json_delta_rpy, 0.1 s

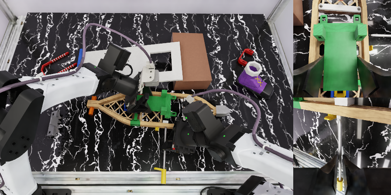R 163 -87 34, 27 51 -82, -6 -84 -54, 6. L 306 -31 60, -12 -85 -52, -99 8 11, 58. Camera -10 -11 724, 45 -1 -89, 0 -100 1

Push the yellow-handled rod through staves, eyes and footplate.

{"right": {"grip": 0.00}, "left": {"position": {"x": -0.3, "y": 0.1, "z": 0.2}, "grip": 0.52}}
